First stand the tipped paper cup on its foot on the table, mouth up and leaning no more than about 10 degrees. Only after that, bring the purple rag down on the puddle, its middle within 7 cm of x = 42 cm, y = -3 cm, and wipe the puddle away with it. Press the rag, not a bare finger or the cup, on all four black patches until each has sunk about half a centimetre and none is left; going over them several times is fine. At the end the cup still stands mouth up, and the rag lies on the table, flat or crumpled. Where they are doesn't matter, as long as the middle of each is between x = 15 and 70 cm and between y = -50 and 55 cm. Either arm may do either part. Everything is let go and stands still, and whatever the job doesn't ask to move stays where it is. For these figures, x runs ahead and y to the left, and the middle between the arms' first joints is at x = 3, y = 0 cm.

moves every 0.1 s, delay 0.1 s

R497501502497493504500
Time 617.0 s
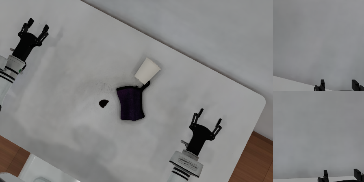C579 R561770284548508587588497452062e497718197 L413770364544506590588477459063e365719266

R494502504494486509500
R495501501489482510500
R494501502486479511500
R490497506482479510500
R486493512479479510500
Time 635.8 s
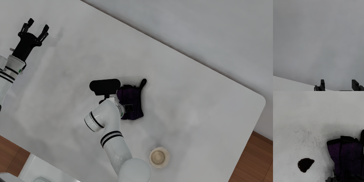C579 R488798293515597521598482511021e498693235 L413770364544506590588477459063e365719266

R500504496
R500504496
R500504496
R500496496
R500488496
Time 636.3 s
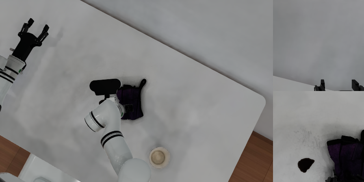C579 R487796292515597520598483511018e500691235 L413770364544506590588477459063e365719266

R501474497
R501463500500500500485
R503474503501500499486
R504490503501500499487
R502499500500500500487
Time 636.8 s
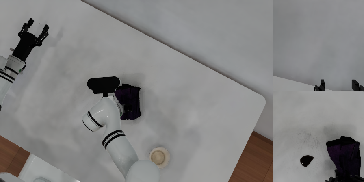C579 R487787292515597520598483511014e503687235 L413770364544506590588477459063e365719266

hold
hold
R502499501
R502499501
hold
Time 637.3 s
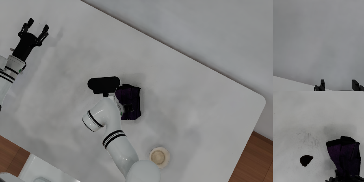C579 R487787292514597520598483511014e503687235 L413770364544506590588477459063e365719266

hold
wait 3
R491507509503497503490
R482514519505494507490
R470519517505493509490
R463520511505495508490
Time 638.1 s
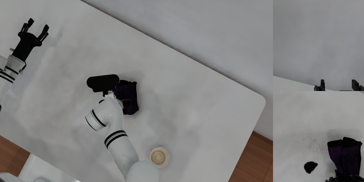C579 R482790298506596527598489517014e501689235 L413770364544506590588477459063e365719266

R456515500502497504490
R454509492
R451504491
R450501491
R459500498
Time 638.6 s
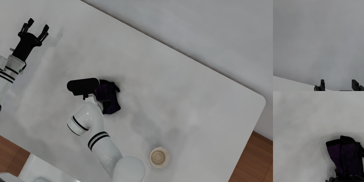C579 R461795296502596528598492517014e493694237 L413770364544506590588477459063e365719266

R466500505
R491500516
R507501523
R528500520
R534500510
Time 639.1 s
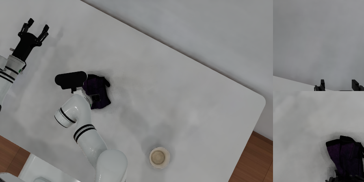C579 R458795304501596528598493521014e487694239 L413770364544506590588477459063e365719266

R534500493
R530500481
R515501467
R507500460
R498500455
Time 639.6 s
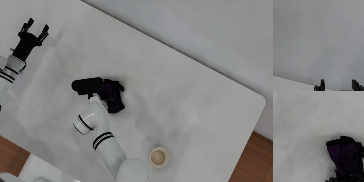C579 R469795293502596529598493519014e499694233 L413770364544506590588477459063e365719266

R497500456
R502500455
R507500453
R510500453
R510500454e519511462
